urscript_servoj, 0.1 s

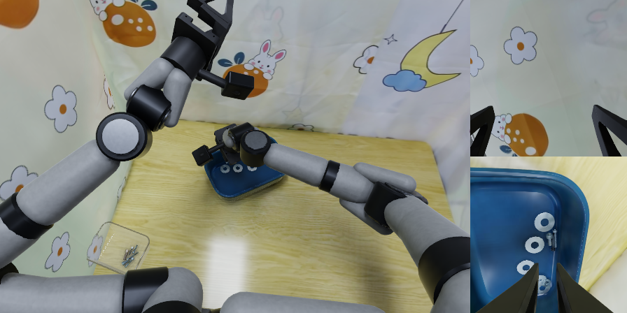R joints -46 4 -66 -90 -44 38 -76, 469 133 108, 20 13 -97, 82 52 23, 16. L joints 45 103 103 -141 9 17 -20, 454 143 547, 92 -39 8, 23 34 -91, 89. Camera 9 79 830, 53 4 -84, 8 -100 0
servoj([-0.8058, 0.0690, -1.1518, -1.5671, -0.7653, 0.6634, -1.3291]) # right
rq_move(210) # right
servoj([0.7836, 1.7911, 1.8038, -2.4530, 0.1548, 0.2971, -0.3518]) # left
rq_move(3) # left

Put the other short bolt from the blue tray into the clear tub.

servoj([-0.7942, 0.0560, -1.1392, -1.5075, -0.7647, 0.6296, -1.3199]) # right
rq_move(211) # right
